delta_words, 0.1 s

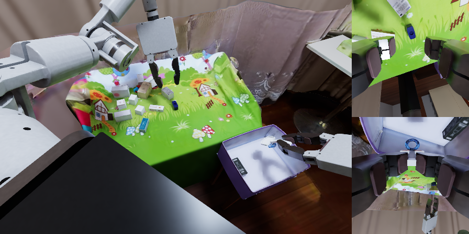R 450 629 354, -43 68 59, -80 1 -60, 21. L -35 561 645, 20 92 -35, 98 -21 1, 73. Base. Head 34 53. Camera 710, 0 79 61, 100 0 0

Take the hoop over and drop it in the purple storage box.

R right 7 down 41 near 4 tipaway 0 close 1 L left 24 down 3 away 14 tipaway 3 cw 5 tipright 1 close 1 B500500500
